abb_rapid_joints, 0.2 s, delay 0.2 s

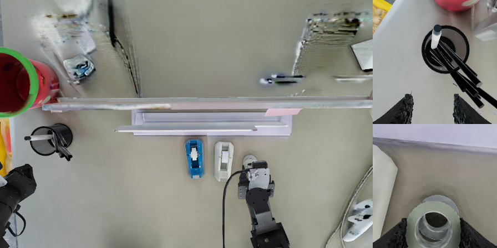R joints 19 86 34 -3 8 11, 328 -148 41, 58 4 -81, 8 -100 0, 44. L joints 34 107 108 -69 3 -1, 364 464 224, 34 16 -93, 54 -84 5, 37. Camera 563 6 946, -11 5 -99, -1 -100 -5
T_ROB_R: MoveAbsJ [18.5,85.9,34.2,-3.4,7.7,11.0], vmax, fine, tool0;
T_ROB_R: g_MoveTo 43.9;
T_ROB_L: MoveAbsJ [33.6,106.9,108.5,-69.2,3.4,-0.8], vmax, fine, tool0;
T_ROB_L: g_MoveTo 37.4;

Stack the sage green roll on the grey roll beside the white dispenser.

T_ROB_R: MoveAbsJ [17.6,87.5,36.1,-3.7,6.7,10.8], vmax, fine, tool0;
T_ROB_R: g_MoveTo 0.3;
T_ROB_L: g_MoveTo 38.4;
